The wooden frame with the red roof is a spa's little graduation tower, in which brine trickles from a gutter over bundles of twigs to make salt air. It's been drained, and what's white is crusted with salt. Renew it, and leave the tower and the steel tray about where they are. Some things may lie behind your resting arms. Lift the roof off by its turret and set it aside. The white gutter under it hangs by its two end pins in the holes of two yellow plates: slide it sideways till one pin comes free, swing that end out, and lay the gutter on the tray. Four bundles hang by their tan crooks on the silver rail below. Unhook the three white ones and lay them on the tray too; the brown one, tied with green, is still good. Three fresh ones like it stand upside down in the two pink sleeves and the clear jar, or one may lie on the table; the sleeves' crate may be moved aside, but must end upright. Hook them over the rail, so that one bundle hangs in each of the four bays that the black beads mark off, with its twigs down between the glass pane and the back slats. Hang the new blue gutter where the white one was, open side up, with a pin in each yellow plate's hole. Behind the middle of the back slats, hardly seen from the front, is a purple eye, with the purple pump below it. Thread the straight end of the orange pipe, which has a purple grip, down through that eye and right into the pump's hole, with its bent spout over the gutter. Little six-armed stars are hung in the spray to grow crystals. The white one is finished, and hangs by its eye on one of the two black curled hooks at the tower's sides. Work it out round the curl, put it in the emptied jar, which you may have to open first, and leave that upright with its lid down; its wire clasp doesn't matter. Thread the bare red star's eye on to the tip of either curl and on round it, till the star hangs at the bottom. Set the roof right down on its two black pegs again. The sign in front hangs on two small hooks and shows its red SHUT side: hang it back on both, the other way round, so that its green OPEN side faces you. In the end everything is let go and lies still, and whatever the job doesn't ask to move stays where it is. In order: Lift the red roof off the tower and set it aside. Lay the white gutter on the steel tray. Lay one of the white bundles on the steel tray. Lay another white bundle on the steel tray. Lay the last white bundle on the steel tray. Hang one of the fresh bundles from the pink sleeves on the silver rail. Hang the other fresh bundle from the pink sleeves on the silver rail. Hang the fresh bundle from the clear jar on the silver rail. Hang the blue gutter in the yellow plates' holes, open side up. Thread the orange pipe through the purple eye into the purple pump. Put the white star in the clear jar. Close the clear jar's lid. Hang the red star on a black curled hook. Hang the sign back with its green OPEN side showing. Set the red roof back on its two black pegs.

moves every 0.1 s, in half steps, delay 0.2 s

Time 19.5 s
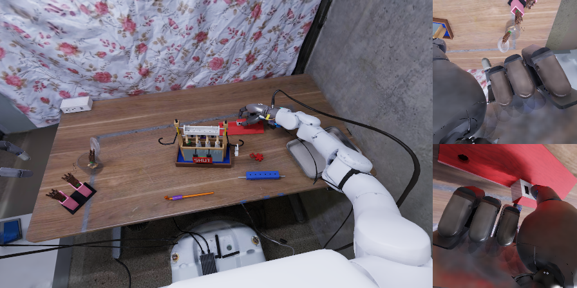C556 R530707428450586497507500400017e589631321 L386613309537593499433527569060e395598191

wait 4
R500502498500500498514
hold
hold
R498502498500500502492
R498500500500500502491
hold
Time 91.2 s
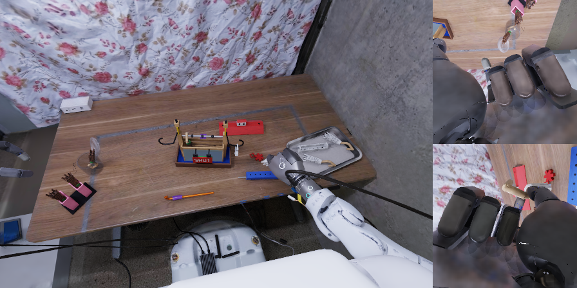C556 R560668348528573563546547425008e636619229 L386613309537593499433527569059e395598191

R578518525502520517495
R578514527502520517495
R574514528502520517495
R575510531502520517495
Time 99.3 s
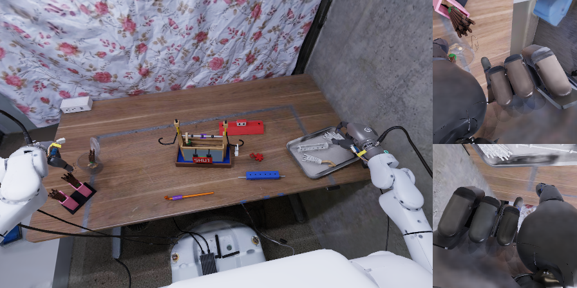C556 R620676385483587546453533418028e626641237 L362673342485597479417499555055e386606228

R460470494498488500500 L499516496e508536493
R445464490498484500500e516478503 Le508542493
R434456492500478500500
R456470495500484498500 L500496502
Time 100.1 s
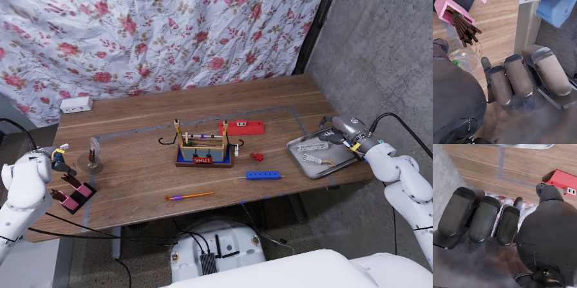C556 R599665382473588538472530409028e630635239 L361677340484596478417499555055e387616227

R456466497500486500500 L499496504
R444462494498482500500 L498496502
R432452493500478500500 Le508524502
R455464499502486500500 Le510528500
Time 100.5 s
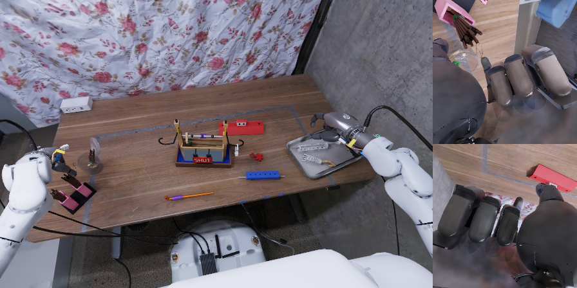C556 R589660380468589532483527405028e632633242 L362677341486597478417500555055e389621226

R456466497500488500500
R442462492498482500500 L499496504
R436456494500480500500
R456466497502486498500
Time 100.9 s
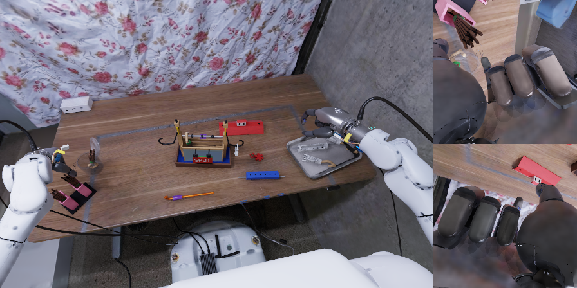C556 R579654378464590526493526404028e633631246 L362677341486597478417500555055e390624226

R462474496502488498500
R460476494500488500500 Le506516501
R462476496500490500500 Le508518500
R470480498500492500500
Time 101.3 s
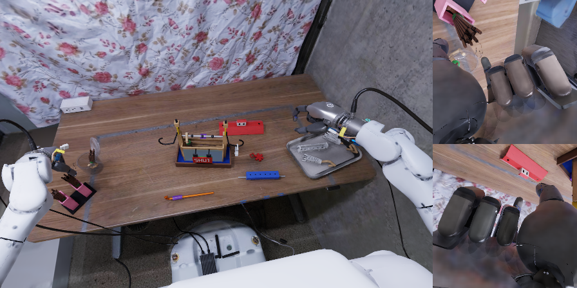C556 R571649377462590523501525403028e635629251 L362677341485596478417500555055e390624226

R476484497500492500500
R480486498500494500500
R484488499500494500500
R484488499
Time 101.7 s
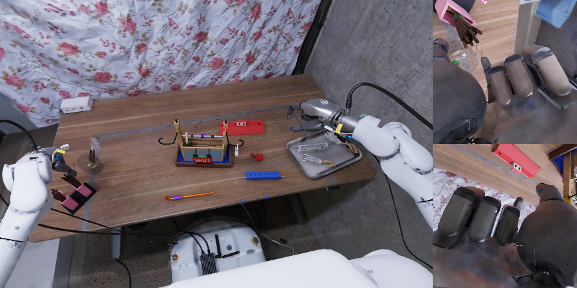C556 R566647377461590521506525403028e635627254 L362678341486597478416500555055e391626226

R486488499500496500500
R484488499
R488490499
R492492498
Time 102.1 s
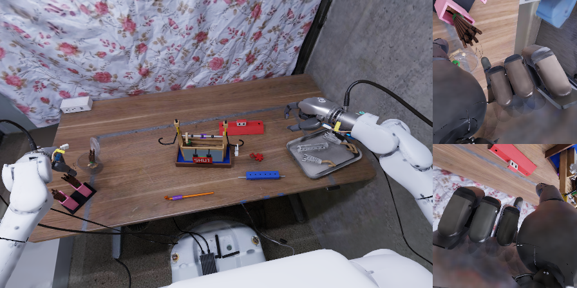C556 R564646376460590519508524403028e636627255 L362677341486597478416500555055e391626226

R496494499
R496494499
R496494499
R496494499
R496494499
R496494499
R498496500
hold
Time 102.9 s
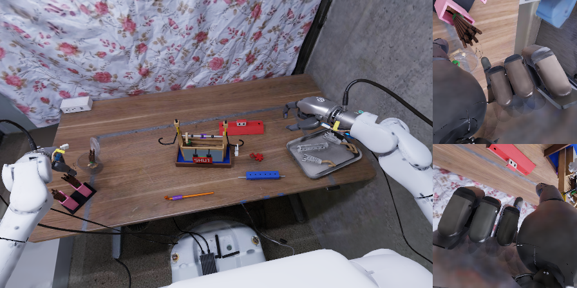C556 R563645376460590519509524403028e636626256 L362677341486597478416500555055e391626226

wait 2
L495502503500504498500
L490504506503510495500
L489502504503506497500
L491508496
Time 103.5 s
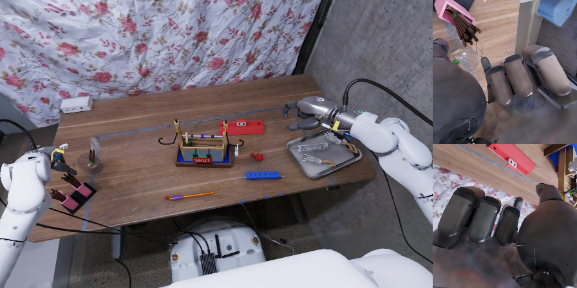C556 R563645376460590519509525403028e636626256 L362677342487597480419501558055e391626226

L498514498
L501516496
L501518494
L499520494
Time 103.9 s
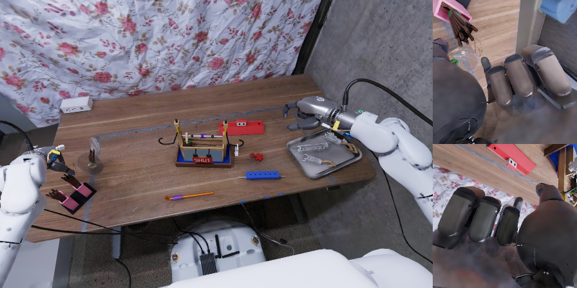C556 R563645376460590519509525403028e636626256 L360679342487597480419501558055e391627225

L499518496
L501518496
L501518496
L501516494
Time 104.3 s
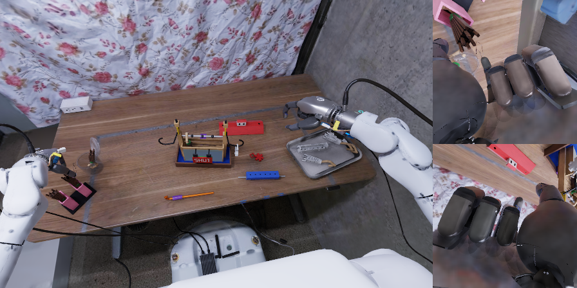C556 R563645376460590519509525403028e636626256 L360681341487597480419501558055e392628225

L499518494
L499518496
L499516496
L501518494
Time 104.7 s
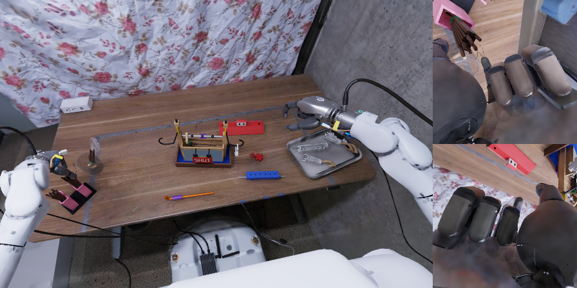C556 R563645376460590519509525403028e636626256 L360683341487597481419501558055e392628224

L499520494
L501518494
L499518496
L499518496
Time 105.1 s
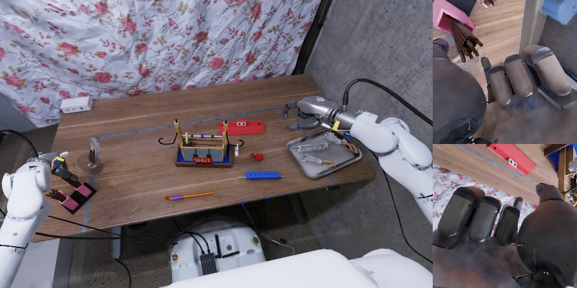C556 R563645376460590519509525403028e636626256 L359686340487597480419501558055e393629224

L501516494
L501516494
L499518496
L499518496
